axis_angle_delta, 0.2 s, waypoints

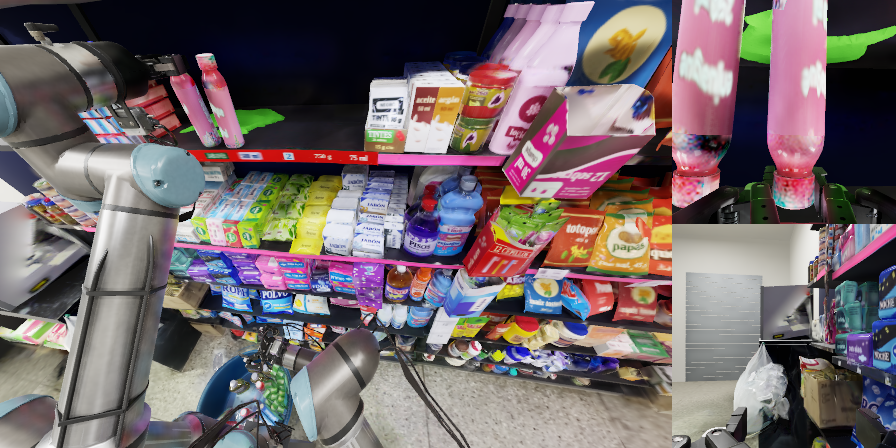R 290 432 897, 14 99 0, 99 -14 0, 87. L 569 399 1718, 100 1 -6, -1 100 2, 33. Camera 80 -16 1773, 69 16 -70, 15 -99 -8

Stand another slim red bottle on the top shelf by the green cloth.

right position: 0.0 0.0 0.0; rotation: 0.45 0.89 -0.04 0.1; gripper: 8.8
left position: -0.1 0.0 -0.1; rotation: 0.15 -0.99 0.00 0.3; gripper: 5.6
